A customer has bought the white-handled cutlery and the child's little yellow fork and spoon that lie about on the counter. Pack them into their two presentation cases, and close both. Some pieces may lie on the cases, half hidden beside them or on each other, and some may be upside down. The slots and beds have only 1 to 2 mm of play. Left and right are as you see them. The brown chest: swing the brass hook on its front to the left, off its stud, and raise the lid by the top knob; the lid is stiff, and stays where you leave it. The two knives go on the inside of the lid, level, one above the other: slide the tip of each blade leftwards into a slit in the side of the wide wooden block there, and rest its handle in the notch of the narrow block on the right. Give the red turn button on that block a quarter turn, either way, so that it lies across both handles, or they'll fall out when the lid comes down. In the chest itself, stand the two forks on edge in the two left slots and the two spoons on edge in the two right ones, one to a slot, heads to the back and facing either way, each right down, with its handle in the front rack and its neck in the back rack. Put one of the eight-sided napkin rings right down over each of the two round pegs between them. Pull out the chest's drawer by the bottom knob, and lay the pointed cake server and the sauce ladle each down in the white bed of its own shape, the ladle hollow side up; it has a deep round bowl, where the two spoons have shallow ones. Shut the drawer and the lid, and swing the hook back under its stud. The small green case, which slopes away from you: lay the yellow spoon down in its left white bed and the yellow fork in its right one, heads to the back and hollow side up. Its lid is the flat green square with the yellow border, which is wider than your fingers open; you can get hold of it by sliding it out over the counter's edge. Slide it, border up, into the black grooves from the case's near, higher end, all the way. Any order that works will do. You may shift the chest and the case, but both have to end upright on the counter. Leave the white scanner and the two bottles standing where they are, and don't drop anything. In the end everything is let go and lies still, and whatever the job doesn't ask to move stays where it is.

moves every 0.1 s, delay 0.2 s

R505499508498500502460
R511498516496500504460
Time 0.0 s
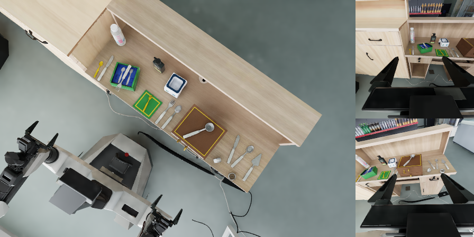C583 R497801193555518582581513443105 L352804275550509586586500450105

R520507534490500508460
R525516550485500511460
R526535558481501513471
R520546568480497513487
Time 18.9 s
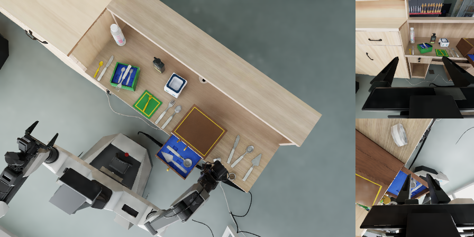C583 R544855223506598517505517401035 L352804275550509586586500450105

R578499473513476480500
R577501475509476475500
R577503476507476471500
R565511499503479472500
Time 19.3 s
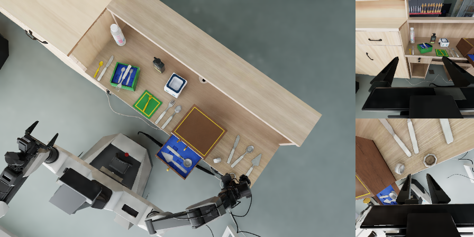C583 R579853215521587544556527421035 L352804275550509586586500450105

R556519520500483473500
R535525530499485481500
R521529526499489489500
R509525513499495496500
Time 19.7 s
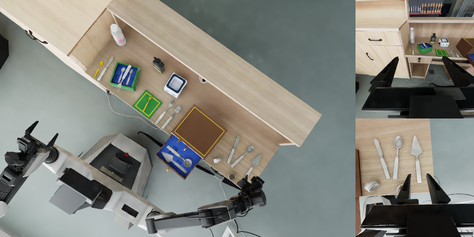C583 R602857219539574555581502441035 L352804275550509586586500450105

R502520505
R498509502
R499501501
R500496502
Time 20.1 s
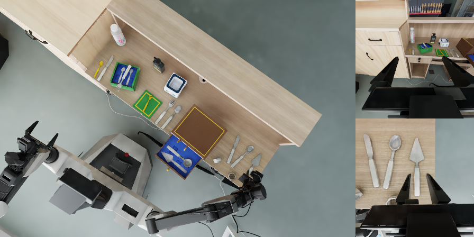C583 R604866222539573557583499444036 L352804275550509586586500450105

R500495502
R500496502
R500496502
R500496502
R500497501
R500498500
hold
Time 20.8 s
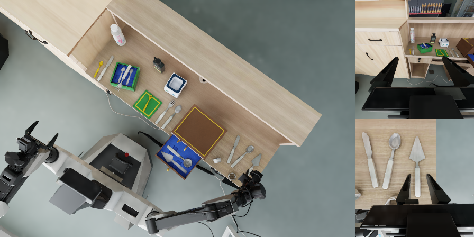C583 R604866222538573556583499445036 L352804275550509586586500450105

hold
R501507502
R501514503500501501500
R501519505
R500524505499501502500
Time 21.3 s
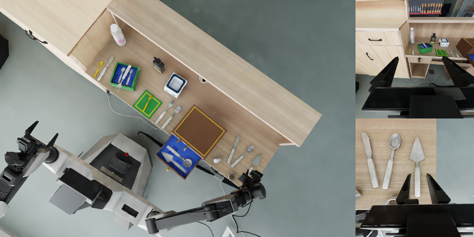C583 R605866223540572556583498444036 L352804275550509586586500450105

R500521504
R500516503
R501509501
R500505500
